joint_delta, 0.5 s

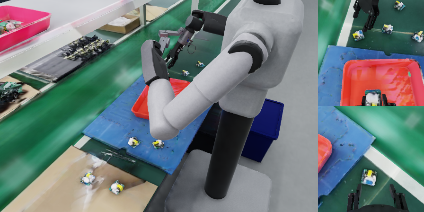R joints 6 47 -9 -101 7 58 48, 446 -281 56, 39 29 -87, 61 -79 1, 61. L joints -36 23 55 -103 5 64 -58, 371 -51 77, 9 -48 -87, -98 -17 0, 36. Camera -49 784 715, 36 -68 -64, -89 -46 0

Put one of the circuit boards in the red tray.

R481363515489467578373499 L463392523634512474523490
